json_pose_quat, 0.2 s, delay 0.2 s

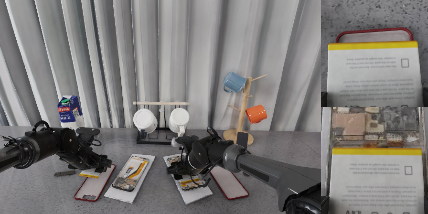R 506 -93 25, 54 15 -83, 27 -96 1, 64. L 496 213 56, 54 -10 -83, -19 -98 0, 64. Camera 5 -8 476, 92 0 -39, 0 -100 0
{"right": {"position": [0.506, -0.093, 0.025], "rotation": [0.036, -0.947, -0.133, -0.289], "gripper": 0.064}, "left": {"position": [0.496, 0.213, 0.056], "rotation": [0.028, 0.953, -0.090, 0.287], "gripper": 0.064}}

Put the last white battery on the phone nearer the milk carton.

{"right": {"gripper": 0.059}, "left": {"position": [0.499, 0.214, 0.061], "rotation": [0.028, 0.951, -0.090, 0.296], "gripper": 0.059}}
